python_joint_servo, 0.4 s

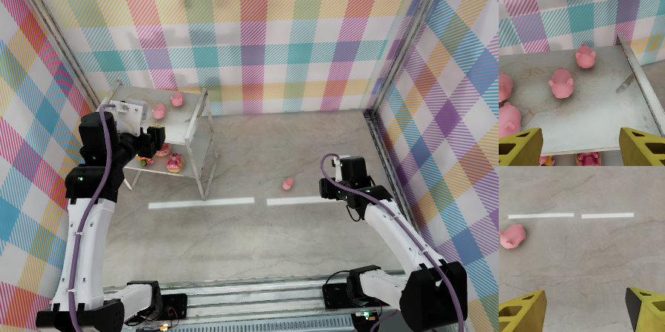R joints 9 64 45 -32 5 6, 307 -274 150, 63 0 -78, 1 -100 0, 57. L joints -3 68 87 -41 11 8, 358 254 410, 89 -24 -38, -28 -96 -5, 51. Camera -161 28 977, 56 -3 -83, -6 -100 0
right.servo_j([0.153, 1.119, 0.789, -0.558, 0.080, 0.109])
right.gripper.move(0.057)
left.servo_j([-0.052, 1.189, 1.516, -0.716, 0.197, 0.141])
left.gripper.move(0.051)

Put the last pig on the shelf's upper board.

right.gripper.move(0.058)
left.servo_j([-0.498, 1.038, 1.142, -0.639, -0.105, -0.042])
left.gripper.move(0.052)
